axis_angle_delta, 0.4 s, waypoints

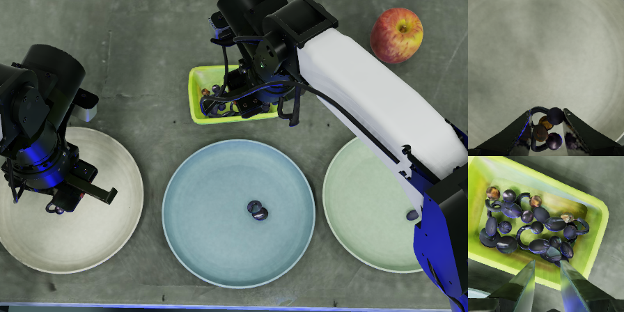R 399 -22 54, 16 13 -98, 46 -89 -4, 17. L 255 216 69, -8 -2 -100, -42 -90 5, 22. Camera 26 6 866, 34 0 -94, 3 -100 1

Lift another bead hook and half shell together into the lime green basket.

right position: -7.9 6.9 2.0; rotation: 0.58 -0.63 0.52 25.0; gripper: 3.3
left position: 0.6 0.6 -1.4; rotation: 0.00 0.21 0.98 39.1; gripper: 1.5
